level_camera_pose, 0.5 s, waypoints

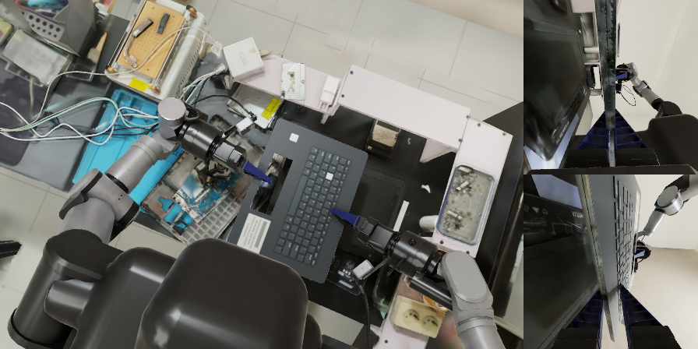R 176 960 33, -79 45 41, -40 -89 21, 28. L 16 960 115, 88 -1 -47, -1 -100 1, 8. Camera 1123, 0 99 13, 100 0 0
R544740258421545541460411521028 L504740279588499453499400501008

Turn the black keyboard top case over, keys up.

R546747256425554539452416525036 L507745277588503453503400499000
